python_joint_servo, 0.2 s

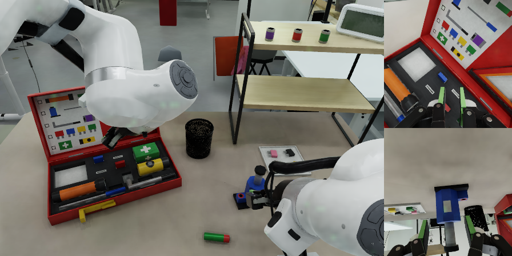R joints 29 -31 11 -171 -94 163 -59, 319 -170 79, 70 12 -71, -16 99 1, 62. L joints -11 -4 -31 -134 50 115 -139, 457 211 131, 42 57 -71, 89 -39 22, 20. Camera -83 26 582, 79 -4 -61, -2 -100 3
right.servo_j([0.498, -0.546, 0.191, -2.976, -1.634, 2.843, -1.027])
right.gripper.move(0.062)
left.servo_j([-0.190, -0.067, -0.540, -2.333, 0.864, 2.011, -2.421])
left.gripper.move(0.020)

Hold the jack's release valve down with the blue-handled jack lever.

left.servo_j([-0.201, -0.023, -0.546, -2.288, 0.728, 1.942, -2.476])
